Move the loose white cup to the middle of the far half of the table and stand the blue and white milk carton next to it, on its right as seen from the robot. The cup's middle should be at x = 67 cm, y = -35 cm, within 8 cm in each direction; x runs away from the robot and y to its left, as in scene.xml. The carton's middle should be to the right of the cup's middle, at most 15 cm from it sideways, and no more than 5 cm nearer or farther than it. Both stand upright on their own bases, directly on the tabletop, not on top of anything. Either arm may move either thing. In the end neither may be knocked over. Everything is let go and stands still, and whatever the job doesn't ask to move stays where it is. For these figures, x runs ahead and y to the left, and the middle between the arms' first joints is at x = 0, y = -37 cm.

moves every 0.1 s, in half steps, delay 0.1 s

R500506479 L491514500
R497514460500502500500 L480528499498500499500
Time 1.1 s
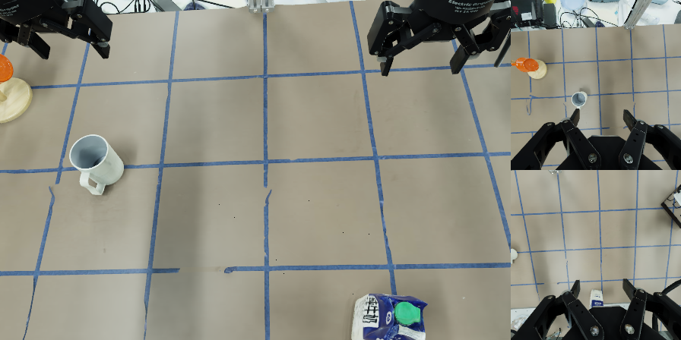C566 R547608329500600500600500497087 L429607342502599515600499494088

R494530410500506500500 L457564495496500500487
R490542370500508500500 L436596493494500499487
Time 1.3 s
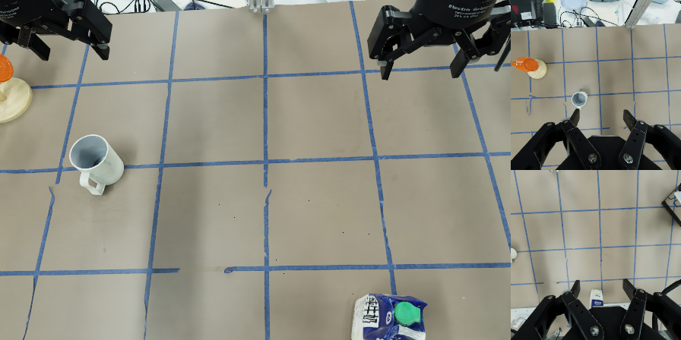C566 R547610326500600499600500497087 L428610342502599514600499494088

R487556330500512500500 L416626491491500500476
R486566302500514500500 L401650490488500501476
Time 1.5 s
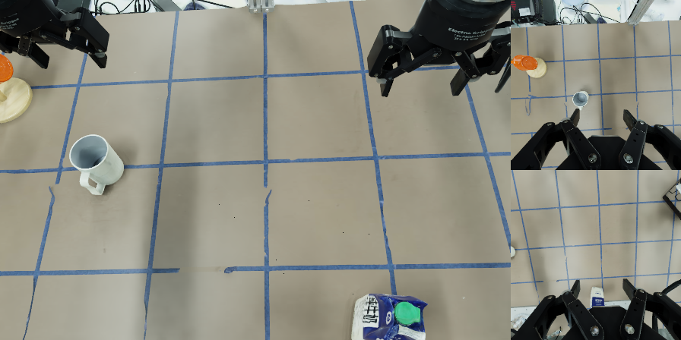C566 R547612317500600499600500495087 L424616342502599513600498494079

R484572288500516500500 L393664488487500500474
R483578278502516501500 L387676487485500499478
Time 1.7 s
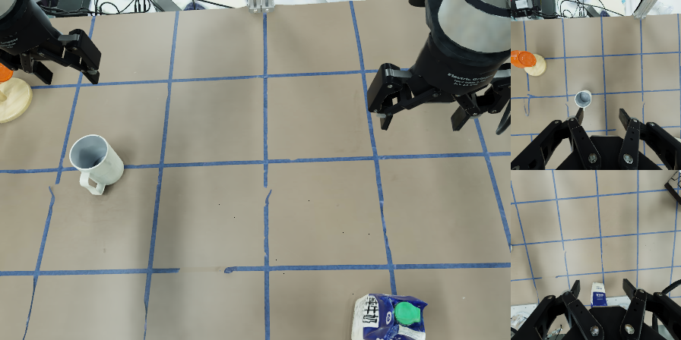C566 R546616305500600499600500492087 L418625341502599510600498494067

R483584278502516501500 L387680487485500499478
R483590278502516501500 L387682487485500499482
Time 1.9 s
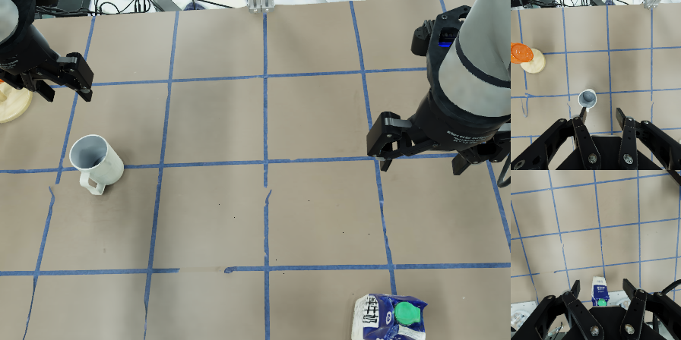C566 R545621291500600499599500488087 L411636341502600507600498494056

R484600288500514500500 L396678487487500500488
R486608297500514500500 L402674488488500498491
